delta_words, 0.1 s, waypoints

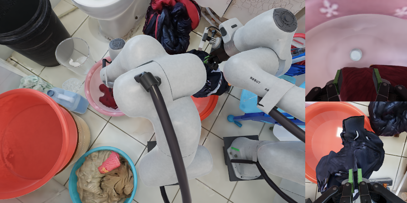R 260 655 338, -20 96 18, 30 -12 95, 10. L -158 952 366, -5 100 -6, 64 -1 -77, 63. Camera 1069, 2 98 22, 100 -2 0

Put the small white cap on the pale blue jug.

R right 0 tipaway 0 close 10 L left 3 down 17 away 5 tipaway 1
